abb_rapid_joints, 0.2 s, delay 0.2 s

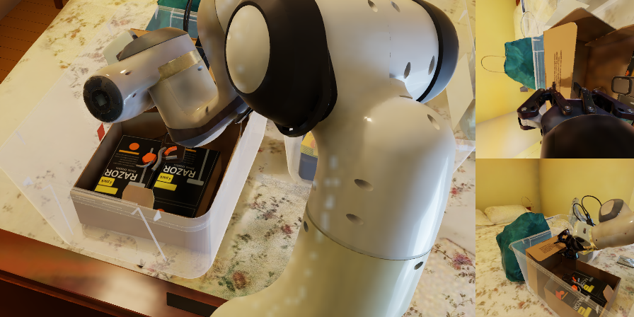R joints -2 25 50 -122 -114 132 37, 551 423 240, 86 9 -50, -50 -4 -87, 50. Camera -208 9 936, 62 23 -75, 36 -93 0
MoveAbsJ [-1.8,24.6,49.6,-122.2,-113.8,131.9,37.3], vmax, fine, tool0;
g_MoveTo 50.0;

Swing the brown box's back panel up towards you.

MoveAbsJ [-3.1,23.1,50.5,-120.0,-110.0,134.0,31.9], vmax, fine, tool0;
g_MoveTo 42.3;
